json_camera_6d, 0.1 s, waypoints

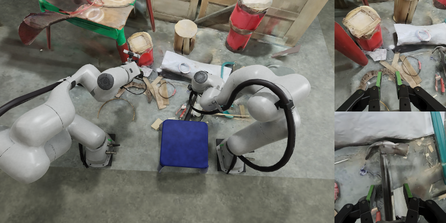R 208 -123 1314, 11 15 98, 91 38 -16, 61. L -170 -231 1093, 22 -33 92, 94 33 -11, 30. Camera 1274, 2 -35 -94
{"right": {"position": [0.208, -0.123, 1.314], "rotation": [0.393, -0.915, 0.091, 0.913, 0.376, -0.159], "gripper": 0.061}, "left": {"position": [-0.170, -0.231, 1.093], "rotation": [0.267, -0.884, -0.384, 0.937, 0.331, -0.110], "gripper": 0.030}}

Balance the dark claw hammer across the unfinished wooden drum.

{"right": {"position": [0.203, -0.117, 1.322], "rotation": [0.377, -0.926, -0.013, 0.919, 0.376, -0.120], "gripper": 0.060}, "left": {"position": [-0.170, -0.231, 1.094], "rotation": [0.268, -0.885, -0.380, 0.938, 0.329, -0.104], "gripper": 0.030}}
